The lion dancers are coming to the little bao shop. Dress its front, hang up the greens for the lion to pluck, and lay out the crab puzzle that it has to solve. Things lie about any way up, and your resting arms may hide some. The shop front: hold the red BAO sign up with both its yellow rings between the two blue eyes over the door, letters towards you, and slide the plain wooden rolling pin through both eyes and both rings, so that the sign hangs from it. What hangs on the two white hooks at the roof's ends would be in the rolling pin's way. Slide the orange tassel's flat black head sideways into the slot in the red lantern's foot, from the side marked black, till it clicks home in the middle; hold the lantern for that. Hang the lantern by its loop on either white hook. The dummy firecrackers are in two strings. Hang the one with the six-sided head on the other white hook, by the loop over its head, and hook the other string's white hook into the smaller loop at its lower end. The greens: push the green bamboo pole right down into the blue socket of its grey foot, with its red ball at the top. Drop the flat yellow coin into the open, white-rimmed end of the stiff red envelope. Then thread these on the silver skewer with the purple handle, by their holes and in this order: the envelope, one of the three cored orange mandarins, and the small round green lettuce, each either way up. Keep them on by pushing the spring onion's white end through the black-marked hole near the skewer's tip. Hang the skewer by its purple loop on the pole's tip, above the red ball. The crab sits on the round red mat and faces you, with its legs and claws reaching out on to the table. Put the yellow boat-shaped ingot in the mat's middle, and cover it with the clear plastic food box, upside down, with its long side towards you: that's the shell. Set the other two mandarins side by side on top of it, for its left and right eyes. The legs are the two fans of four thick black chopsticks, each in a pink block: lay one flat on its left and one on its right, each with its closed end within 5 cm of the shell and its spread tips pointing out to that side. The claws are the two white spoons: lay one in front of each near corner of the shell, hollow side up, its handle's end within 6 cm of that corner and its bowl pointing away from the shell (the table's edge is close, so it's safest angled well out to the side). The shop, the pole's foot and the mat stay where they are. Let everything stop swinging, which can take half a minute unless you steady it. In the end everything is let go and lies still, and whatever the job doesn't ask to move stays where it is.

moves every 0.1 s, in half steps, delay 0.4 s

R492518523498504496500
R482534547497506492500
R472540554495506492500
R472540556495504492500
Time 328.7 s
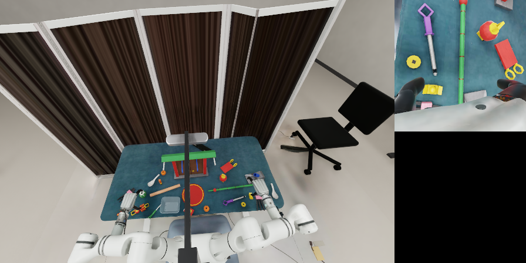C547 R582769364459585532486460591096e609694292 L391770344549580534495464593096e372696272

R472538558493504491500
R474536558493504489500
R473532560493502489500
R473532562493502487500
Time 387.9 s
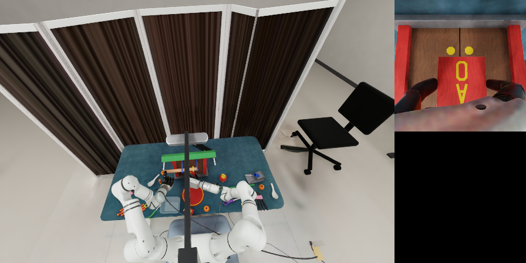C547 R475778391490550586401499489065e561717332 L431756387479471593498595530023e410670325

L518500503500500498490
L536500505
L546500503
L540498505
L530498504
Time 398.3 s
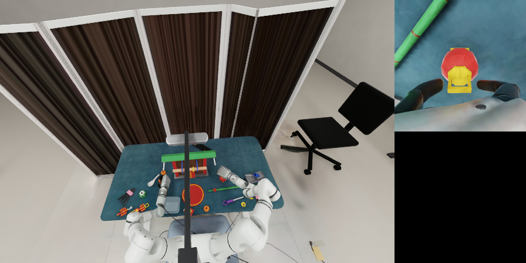C547 R541794399514597520420500560046e585701327 L409804391435571527539500592036e402732301

R502500500500500500460 L502500500500500500467
R500500500500500500476 L500500500500500500487
R500500500500500500475 L500500500500500498487
R500500500500500500475 L500500500500500500487
R500488500 L500486498
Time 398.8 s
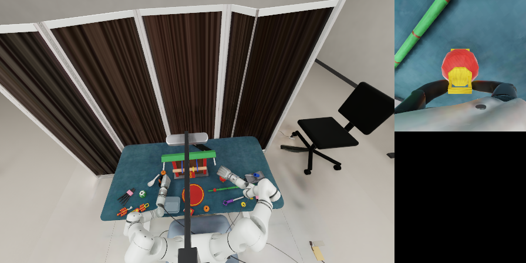C547 R541794399514597519420500560029e585701327 L410804391435571528539500592017e403732302

R500474500 L502474498
R498450502 L500452498
R496434502 L496440498
R498454502 L494460500
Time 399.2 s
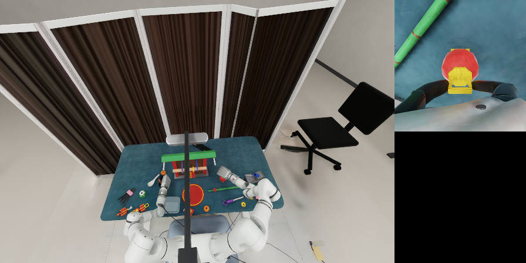C547 R541794399514597519420500560030e586699327 L411803391435571528540500592017e401730302

R500482504 L492488499
L494500498
hold
hold
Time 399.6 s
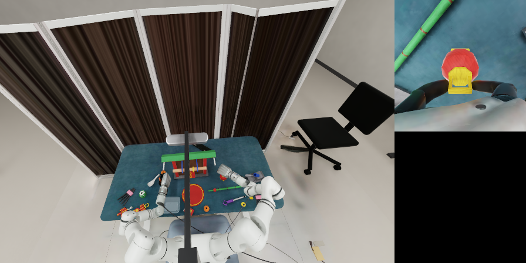C547 R541785398514597519420500560030e588693326 L412795391436571528540500592017e397727302

hold
hold
hold
hold
hold
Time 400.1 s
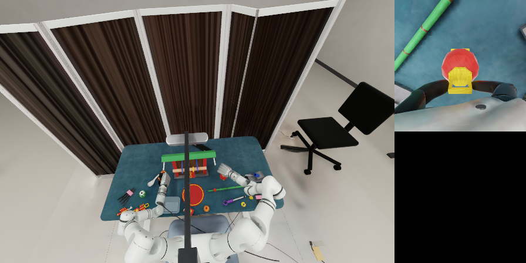C547 R541784399514597519420500560030e588692326 L411794391436571528539500592017e396726301

hold
R500498498510494499490 L511476487508504495490
R500496498520490499490 L522450474517508489490
R502502494520488501490 L526440468521508490490
R502502496512492501490 L514462479512504495490
R500500498514492499490 L516462479513508493490
R498496496520490499490 L522450474517510487490
R499498492522488500490 L526440468519512487490
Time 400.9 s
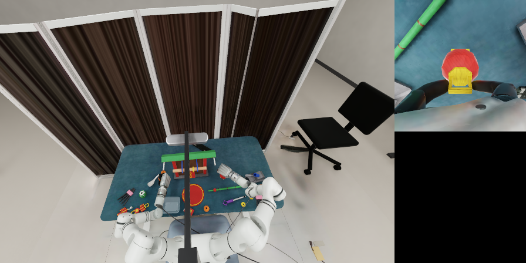C547 R541783399513595529417495556030e589694325 L414787387440572535542491590017e393725298

R497494492522488498490 L527440466517514487490
R495492492524486498490 L525440466517514485490
R495494490522488500490 L522444470517514485490
R497494488524488498490 L524444468515516485490
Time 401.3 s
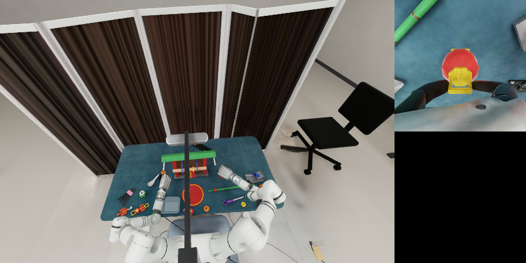C547 R541783398511590541413489548030e590699323 L418778382448572546545478586017e389723293

R493490485524486498490 L527442466515518485490
R493490485522488500490 L524446470513516487490
R493490483522488500490 L524448470511516485490
R492488477524486498490 L526444468511520483490
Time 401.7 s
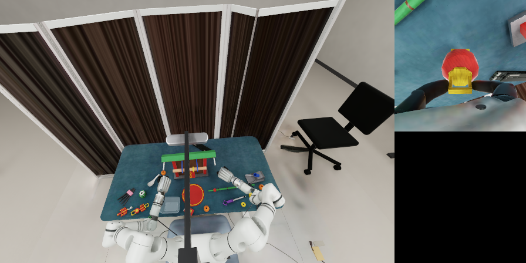C547 R540781397508582557409483538030e590705321 L423766376462572559550462578017e384720289

R492490479522488498490 L522448472511518487490
R492488475522488500490 L522448472509518487490
R490484471526486500490 L526446468509522483490
R490486473522488500490 L522452472509518485490
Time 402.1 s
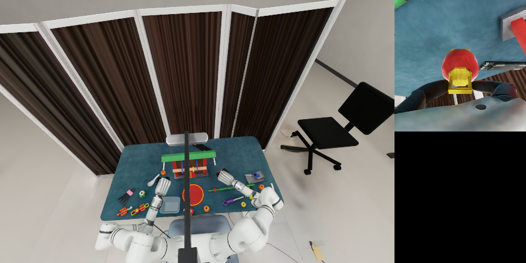C547 R538778394503571571406479525030e589711319 L428755370479570569553449568017e381715286

R490486469522488498490 L522452472507518486490
R489482463526488498490 L526446470505522482490
R489486465520488499490 L522452474505520486490
R487482461520488499490 L522452474505522486490
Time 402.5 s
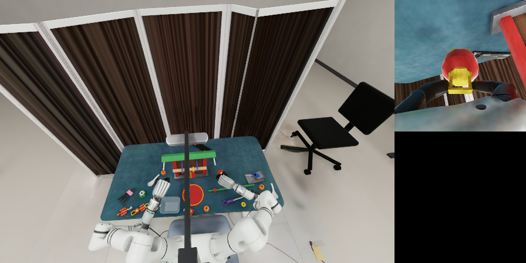C547 R536774389496556583403476511030e588717316 L434743363498566575555437556017e377708285

R485476455526486498490 L526446470503524482490
R487482461520488499490 L522452476505520486490
R485480459522488502490 L524454474503522486490
R484474451526484500490 L526448470501526484490
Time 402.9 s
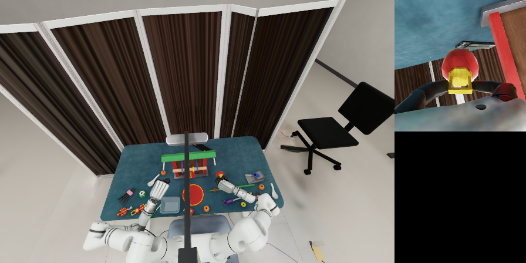C547 R534770382489541591403478498030e587721314 L438733358517563576554429546017e376702285

R483480455520486499490 L522454476503520488490
R485476457520488499490 L522456476501520488490
R480470446524484500490 L526450470499526484490
R483476457518486501490 L520456477501520488490
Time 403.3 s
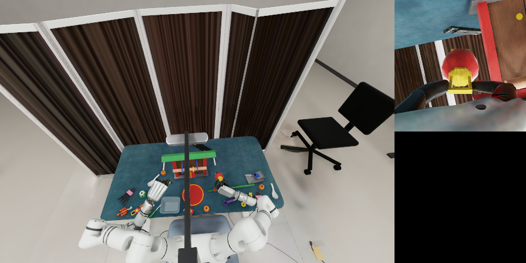C547 R531766374481527595403479487030e586723313 L442724353534559573551423538017e375697286

R479470452520484501490 L522454476501522486490
R470460440530480500490 L529442466498530480490e502470504
R463452433530476502490 L531432462498534480490e502464506
R463450437528474502490 L531432464497532482490
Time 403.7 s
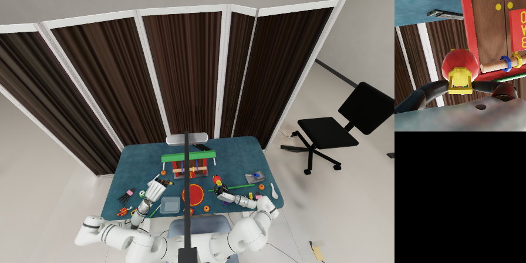C547 R527760363470510595405484472030e586723312 L447713347553554566548417529017e375689287

R458446441528472502490 L531434466497532482490
R456444445528472502490 L531434464496534480490
R457446455526474504490 L534456480497528484490
R459448463522476504490 L536478499499522488490
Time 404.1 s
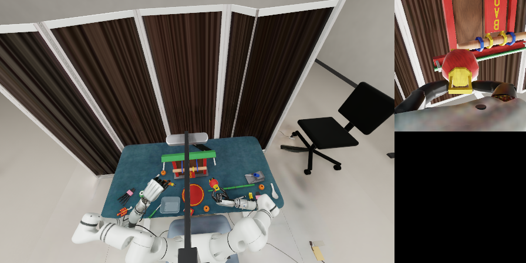C547 R521753353458492590410490457030e587721315 L452703341571547552541412523017e375684289

R466458473516482503490 L532494506497516492490
R467460480514484503490 L528518522498508496490
R465458481516482503490 L529540540
R463454483516480503490 L533552547
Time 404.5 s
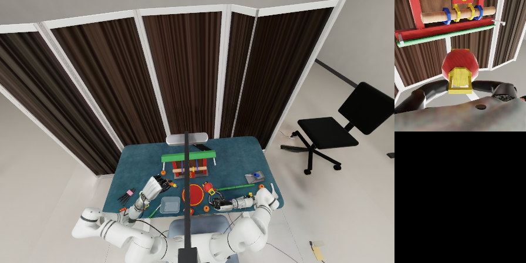C547 R512742342442474577420499440030e586714321 L458692336586538534534408518017e377680292

R475470490510486501490 L524534530
R471464492510484503490 L511514511
R459454489514480505490e476476522
R455446489514478505490e472472524
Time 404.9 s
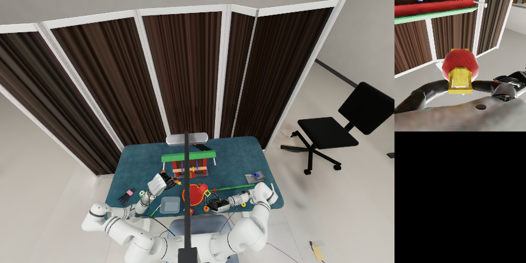C547 R505734337433465566429504430030e583708326 L463696342588536530532407517017e379686299

R474468494508488503490
R480474497506490502490
R476474496504490502490
R474470498506490504490
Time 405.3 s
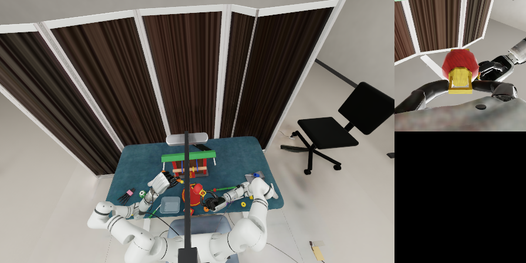C547 R498726335426459554438509422030e578703331 L465699344588536530532407517017e381690302

R480476499504492502490
R484480499502492502490
R488482499502494502490
R490486499
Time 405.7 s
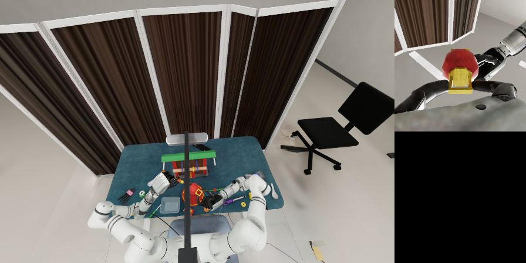C547 R493720334423456546445512418030e574700334 L466699344589536529532407517017e381690302

R490488499502496502490
R490488499
R490488499502496502490
R492490499
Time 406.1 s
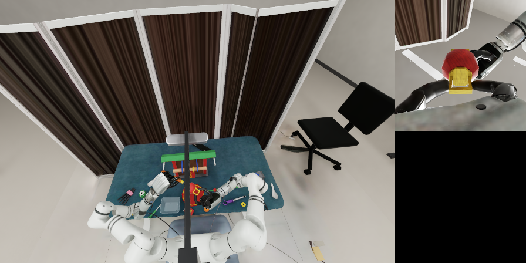C547 R490717334421455541449512415030e571698336 L466699344588536529532407517017e381690302

R496492500
hold
hold
hold
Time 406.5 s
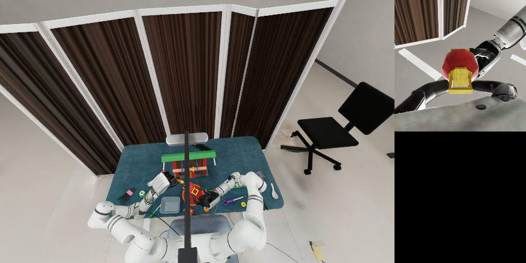C547 R488715333420454539451513414030e570697336 L466699344588536529532407517017e381690302

hold
L500504500
L498510500498502498490
L498512500
L498508500
hold
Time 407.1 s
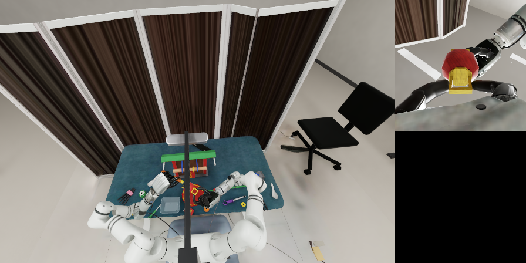C547 R488714333420454538451513414030e570697337 L466700345588536529532407517017e381690302

hold
hold
hold
hold
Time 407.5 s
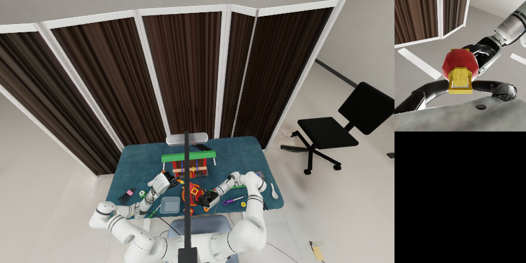C547 R488714333420454538451513414030e570697337 L466701345589536528532407518017e381692302

hold
L500504502
L498506502
L498508502
L498508502
L500508502
L498506502
L500506502
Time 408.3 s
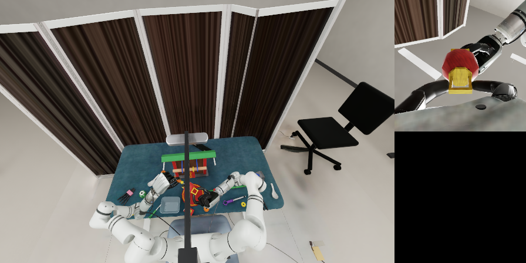C547 R488714333420453538451513414030e570697337 L465702345589536528532407518017e381693302

L502506502
L500504500
L498504500
L498504500
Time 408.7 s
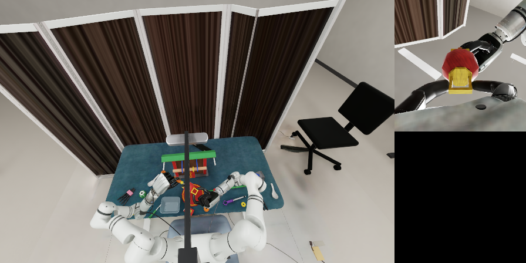C547 R488714333420453538451513414030e570697337 L465704345589536528532407518017e382694303

L500506502
hold
hold
hold
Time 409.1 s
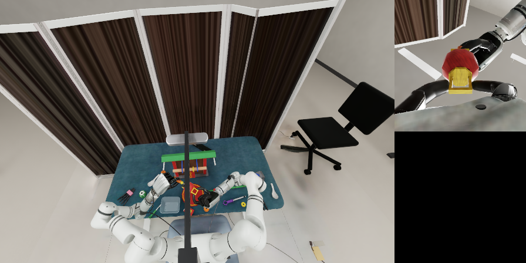C547 R488714333420453538451513414030e570697337 L465704345589536528532407518017e382695303

hold
L500504502
L500510502
L498512504
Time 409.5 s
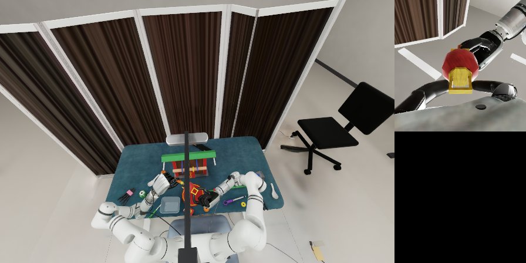C547 R488714333420453538451513414030e570697337 L465705346589536528532407518017e382695303

L498512504
L500510502
L500508502
L500510502
L498512502
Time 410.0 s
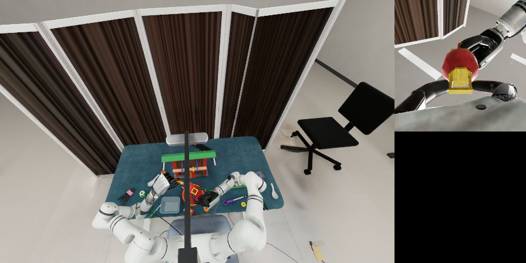C547 R488714333420453539451513414030e570697337 L464707346589536528532407518017e382697303

L498510502
L500508502
L500506502
L500506502
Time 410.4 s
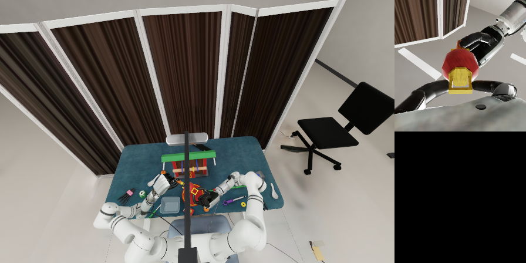C547 R488715333420454538451513414030e570697337 L464708346589535528531407517017e383698303

L500506502
L500506502
L500504502
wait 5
L500500500500502500524
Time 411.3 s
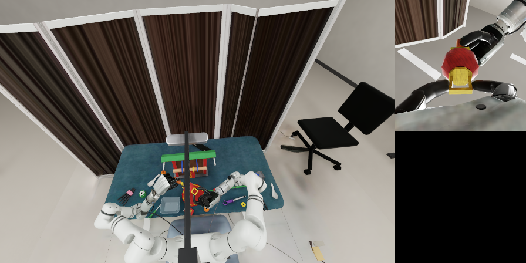C547 R488714333420454538451513414030e570697337 L464709347589535528531407518017e383699303

L500500500500502500524
L500498500500500500515
R498506500 L500492498
R498506500 L500494498
R498504500 L500496500
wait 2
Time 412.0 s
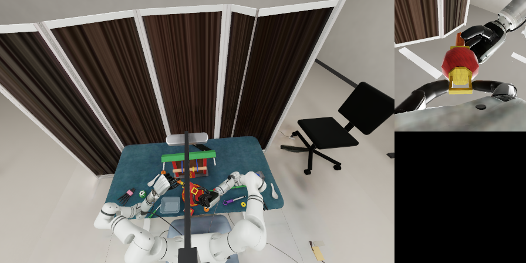C547 R488714333421453539451512414030e570697337 L464710347589536528532407518030e383699303

hold
L477490480498500502500
L457480461496498504500
L447478454496496506500
L442500470487488509500
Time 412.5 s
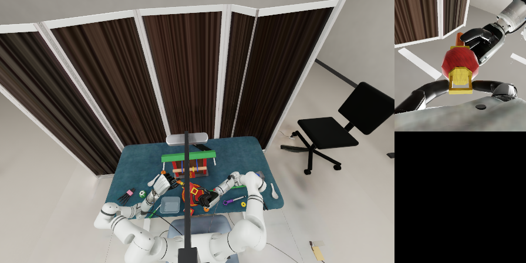C547 R488714333420453539451513414030e569697337 L464710347589536528532407518030e382698303

L433518485479480514500
R511498509488500493490 L438540497475476514500
R523494520475502486490 L447554506475476512500
R523492518481502489490 L467544508483482507500
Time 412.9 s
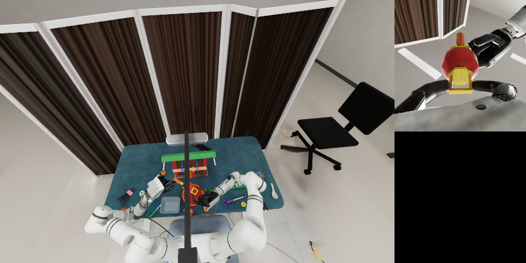C547 R488714333420453538451513414030e570697337 L456706340588539529534408522030e378691297

R521494518483504491490 L473546510486484505500
R523496520477506486490 L473560512482482505500
R523496520479506488490 L473562512482482505500
R522498522479506488490 L473560512482482503500
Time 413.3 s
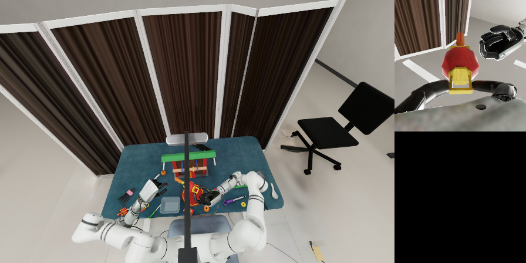C547 R490714335418463543451507413030e571695336 L445713340579550534536416540030e375686288

R524500524475506486490 L473566514480478502500
R522498522481506487490 L477558510482482503500
R520502522481508487490e527482486 L477556508480482501500
R522506526475508482490e529480484 L473564512478478500500
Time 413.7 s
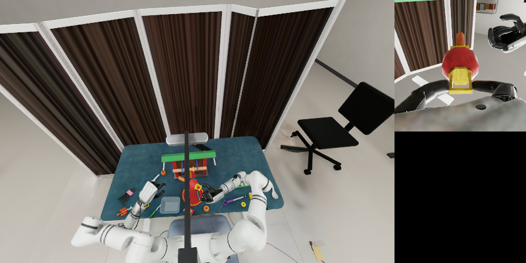C547 R494714339416477550449498414030e575692335 L440723342574556537533422553030e374689286

R518502521483508487490 L479552508482482499500
R516504523483510489490 L481552509482482499500
R518512525477510484490 L477562510478480498500
R515510519483508487490 L481552509482484497500
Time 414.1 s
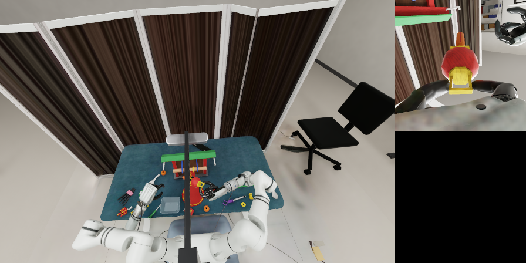C547 R498715344417496556445490417030e579688333 L435735345567562540526430567030e374693283

R514512521481510485490 L492522501492492497500
R518520527473512480490 L498506498
R521524536474514476490
R519526536474514476490
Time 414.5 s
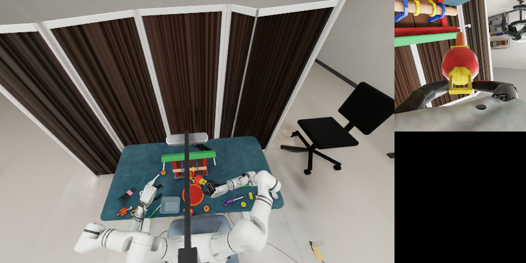C547 R501717349421514560438484423030e582683331 L431747348563567540514440579030e374698282

R517526535474516478490
R517528535474518478490
R517530537476518476490
R517530539476518476490
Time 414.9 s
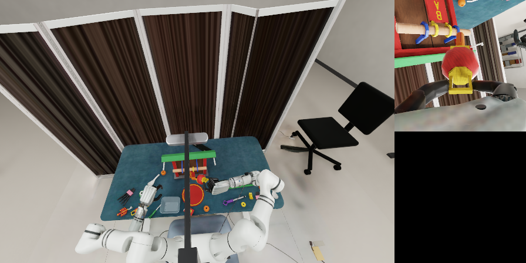C547 R505722355431538561429480432030e583678329 L430747348563567540513441579030e374699281

R519528542476520478490
R521526544476520478490
R525526546476522478490
R524524548478522478490
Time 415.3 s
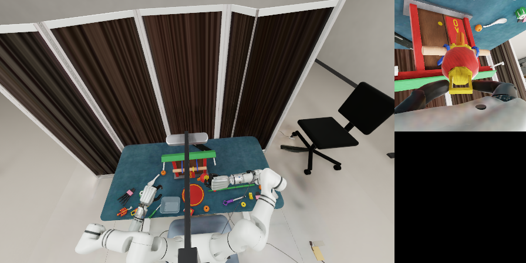C547 R507728361444558559420480444030e583673328 L430748347563567540513441579030e374699281

R526524550478522478490
R528522554477524480490
R530518554479524482490
R527514546483520485490
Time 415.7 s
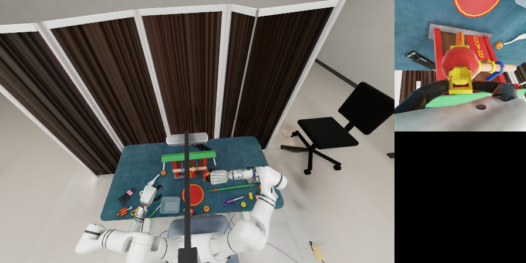C547 R512734369463576553410484460030e581668328 L430748347563567540513441579030e374699281

R521510538489516487490
R516508531491512489490
R514508525492510493490
R510506521494508496490
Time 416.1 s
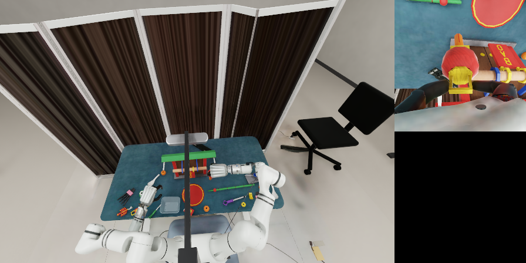C547 R517739379481589543403491477030e578664328 L430748347563567540513441580030e374699281

R509506515494508496490
R507504515496506496490
R507504513496506496490
R507504513498506498490
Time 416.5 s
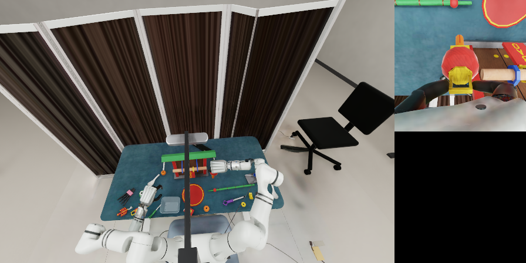C547 R520741385490592537401495486030e576663329 L430748347563567540513441580030e374699281

R505504512496506498490
R505504510496504498490
R504500506
hold
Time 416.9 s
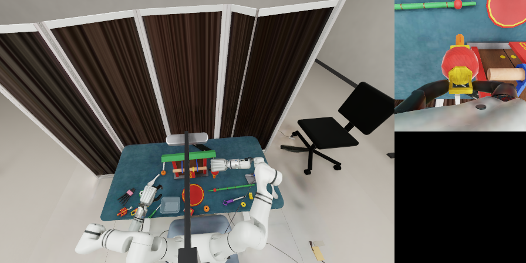C547 R521742387494594535400498490030e575663330 L430748347563567540513441580030e374699281

hold
hold
hold
R499500516502500500490
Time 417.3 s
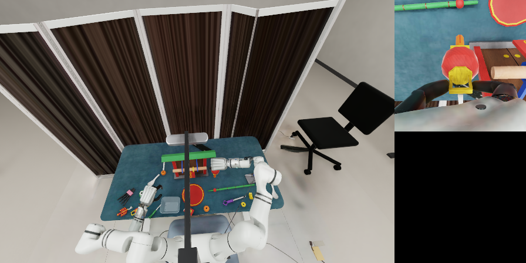C547 R522742389496594533400499493030e574663330 L430748347563567540513441580030e374699281

R500500530506500500490
R497500536
R498500532
R496500524
R497504518
R497506514
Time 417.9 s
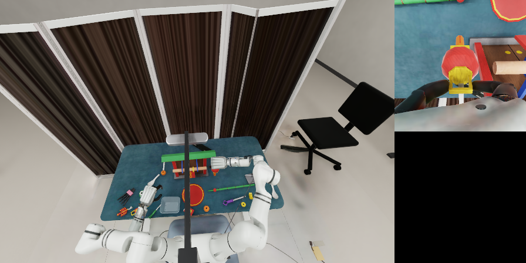C547 R522742393496594535400499493030e573665332 L430748347563567540513441580030e374699281

R499506514
R499506512
R499508508
R500510506
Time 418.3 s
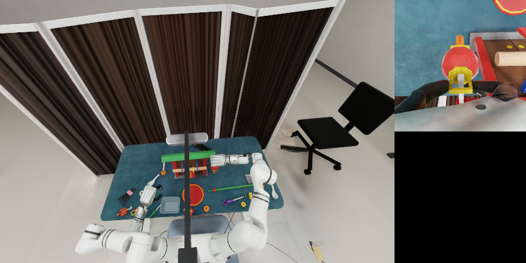C547 R521742397496593535400499493030e572669333 L430748347563567540513441580030e374699281

R500512506
R500508504
hold
hold
